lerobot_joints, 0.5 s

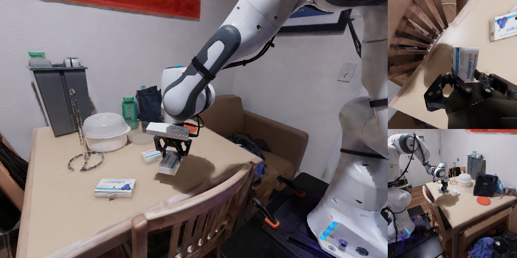R joints 41 20 -16 -127 11 146 68, 500 237 74, 0 3 -100, 78 62 2, 59. Camera 12 573 481, 68 -61 -42, -65 -76 6
{"j1.pos": 41.4, "j2.pos": 19.8, "j3.pos": -16.0, "j4.pos": -127.3, "j5.pos": 11.0, "j6.pos": 146.5, "j7.pos": 68.0, "grip.pos": 67}

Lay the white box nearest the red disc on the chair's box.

{"j1.pos": 54.4, "j2.pos": 33.8, "j3.pos": -20.8, "j4.pos": -103.9, "j5.pos": 15.4, "j6.pos": 134.0, "j7.pos": 120.2, "grip.pos": 54}
